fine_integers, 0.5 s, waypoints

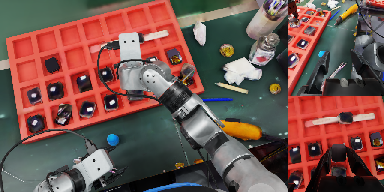R 391 -28 60, 52 -8 -85, -15 -99 0, 34. L 156 66 79, 22 -78 -58, -96 -28 1, 49. Camera 102 14 716, 29 -8 -96, -26 -97 0
39109,-2777,5990,29770,-2195,8487,3417,15559,6554,7888,19162,-14286,9766,4869

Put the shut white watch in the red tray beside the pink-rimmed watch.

40470,-2676,6053,29160,-2923,9067,2346,15584,6571,7887,19164,-14296,9763,4958
